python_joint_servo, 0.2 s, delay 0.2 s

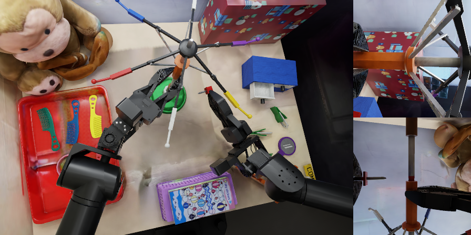R joints -22 -46 77 -103 43 36 -36, 472 -86 180, 89 44 10, -10 -1 99, 5. L joints -8 26 -26 -94 24 0 -23, 532 20 218, 65 -76 -5, -76 -65 0, 22. Camera 325 142 731, 16 -19 -97, -15 -97 17
right.servo_j([-0.379, -0.797, 1.339, -1.799, 0.753, 0.622, -0.630])
right.gripper.move(0.005)
left.servo_j([-0.146, 0.457, -0.457, -1.643, 0.421, -0.006, -0.403])
left.gripper.move(0.022)

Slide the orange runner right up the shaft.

right.servo_j([-0.408, -0.762, 1.335, -1.767, 0.751, 0.614, -0.609])
right.gripper.move(0.000)
left.servo_j([-0.146, 0.457, -0.457, -1.643, 0.421, -0.007, -0.401])
left.gripper.move(0.010)
